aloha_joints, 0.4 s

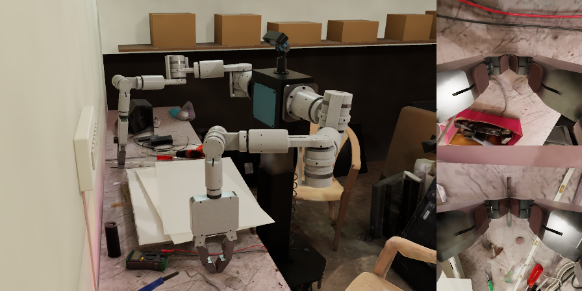R joints -3 72 16 -27 73 87 14, 711 -416 19, 13 -3 -99, -14 -99 1, 15. L joints -6 43 8 -76 -95 88 68, 552 563 4, -1 0 -100, -99 14 1, 15. Torso joints 169. Base. Camera 975 1635 876, -35 -87 -34, -93 37 0
[-0.102, 0.752, 0.139, -1.322, -1.660, 1.537, 1.180, 0.15, -0.052, 1.255, 0.275, -0.477, 1.276, 1.522, 0.249, 0.15, 0.169, 0.000, 0.000, 0.000]

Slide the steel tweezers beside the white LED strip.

[-0.102, 0.752, 0.139, -1.322, -1.660, 1.537, 1.180, 0.15, -0.050, 1.259, 0.256, -0.473, 1.292, 1.510, 0.253, 0.15, 0.169, 0.000, 0.000, 0.000]
